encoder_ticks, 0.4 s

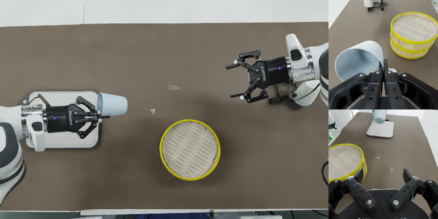R joints -4 16 4 -101 59 101 -117, 605 -183 239, -10 85 -51, 99 12 2, 88. L joints -14 -8 9 -132 -66 113 120, 507 207 233, 9 -85 -52, -100 -8 -3, 3. Camera 457 11 896, 10 1 -99, -2 -100 -2
2008,2224,2093,898,2722,3195,717,88,1884,1956,2154,551,1297,3334,3409,3

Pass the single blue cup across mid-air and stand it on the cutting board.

2009,2233,2067,952,2597,3191,753,89,1916,1905,2160,533,1431,3361,3350,0
